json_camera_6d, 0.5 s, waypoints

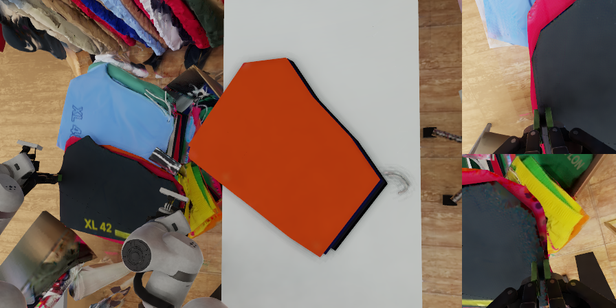R -180 209 1068, 6 -2 100, 96 26 -6, 10. L -605 81 1187, 27 4 96, 96 10 -28, 9. Camera 1055, -26 -4 -96
{"right": {"position": [-0.180, 0.209, 1.068], "rotation": [0.261, -0.965, -0.031, 0.963, 0.262, -0.056], "gripper": 0.010}, "left": {"position": [-0.605, 0.081, 1.187], "rotation": [0.106, -0.994, 0.015, 0.956, 0.098, -0.276], "gripper": 0.009}}

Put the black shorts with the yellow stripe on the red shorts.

{"right": {"position": [-0.184, 0.209, 1.046], "rotation": [0.257, -0.966, -0.029, 0.964, 0.259, -0.065], "gripper": 0.044}, "left": {"position": [-0.613, 0.080, 1.165], "rotation": [0.100, -0.995, 0.016, 0.959, 0.092, -0.266], "gripper": 0.044}}
